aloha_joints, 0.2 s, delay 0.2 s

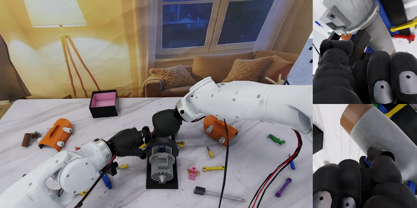R joints -3 -68 -33 -62 -73 -30 -42, 516 -23 135, 32 2 -95, -4 -100 -4, 7, tips -48 -121 187, -38 -134 192, -50 -116 104, -25 -109 113, -14 -106 108. L joints 83 -50 -53 -111 30 7 -13, 422 24 176, 0 -81 -59, 100 0 0, 17, tips -17 124 206, -6 137 203, -23 116 122, -2 109 119, 11 106 111. Camera 88 -19 703, 71 2 -70, 1 -100 -2
[1.452, -0.873, -0.934, -1.939, 0.530, 0.122, -0.229, 0.18, -0.017, 0.124, 0.206, -0.006, 0.137, 0.203, -0.023, 0.116, 0.122, -0.002, 0.109, 0.119, 0.011, 0.106, 0.111, -0.057, -1.193, -0.581, -1.077, -1.276, -0.519, -0.736, 0.07, -0.048, -0.121, 0.187, -0.038, -0.134, 0.192, -0.050, -0.116, 0.104, -0.025, -0.109, 0.113, -0.014, -0.106, 0.108]

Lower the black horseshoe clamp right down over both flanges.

[1.458, -0.884, -0.921, -1.908, 0.543, 0.102, -0.203, 0.00, -0.017, 0.124, 0.206, -0.006, 0.137, 0.203, -0.023, 0.116, 0.122, -0.002, 0.109, 0.119, 0.011, 0.106, 0.111, -0.057, -1.193, -0.581, -1.077, -1.276, -0.519, -0.736, 0.00, -0.048, -0.121, 0.187, -0.038, -0.135, 0.192, -0.050, -0.116, 0.104, -0.025, -0.109, 0.113, -0.014, -0.106, 0.108]
